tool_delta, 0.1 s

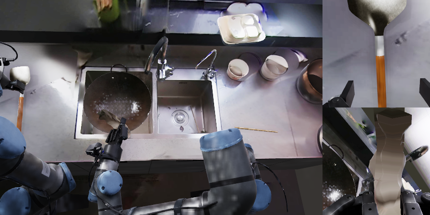R -91 969 305, 19 12 97, 58 -82 -1, 29. L -614 1083 468, 0 100 0, 99 0 10, 88. Camera 1396, 7 93 36, 100 -8 0

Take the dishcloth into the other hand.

R500500500500500500471 L507540484496498520500
